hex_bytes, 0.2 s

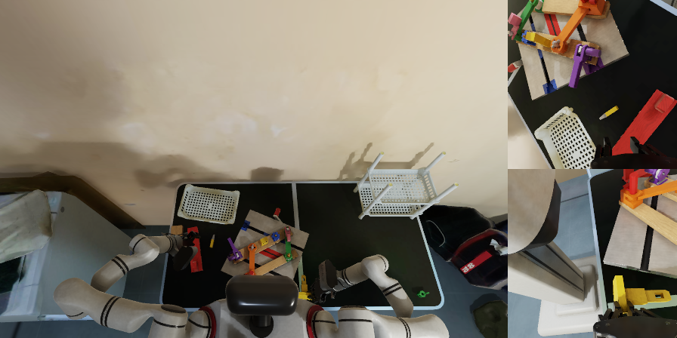R 225 1226 132, -53 83 -18, 5 25 97, 12. L -247 1177 334, 30 90 32, -63 44 -64, 34. Camera 1329, 0 87 50, 100 0 0

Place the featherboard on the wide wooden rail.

8DC71774F7FE7D16C2FFF80080080080080080075B
